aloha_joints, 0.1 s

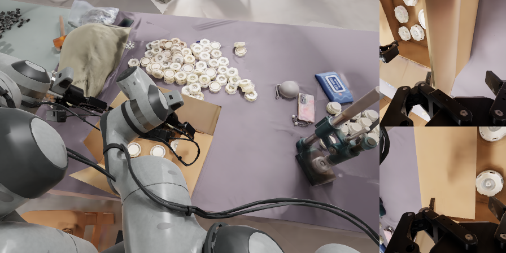R joints -85 -55 117 -90 30 95 43, 426 146 142, -11 -43 -89, 24 86 -45, 87. L joints 32 15 6 -116 -36 107 71, 484 450 187, 11 -61 -79, 27 78 -57, 88. Camera 127 85 848, 45 5 -89, 12 -99 0
[0.561, 0.269, 0.097, -2.031, -0.635, 1.875, 1.235, 1.00, -1.481, -0.952, 2.037, -1.568, 0.523, 1.652, 0.745, 0.99]

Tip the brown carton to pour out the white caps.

[0.561, 0.269, 0.097, -2.031, -0.635, 1.875, 1.235, 1.00, -1.471, -0.971, 2.046, -1.613, 0.544, 1.704, 0.731, 0.99]
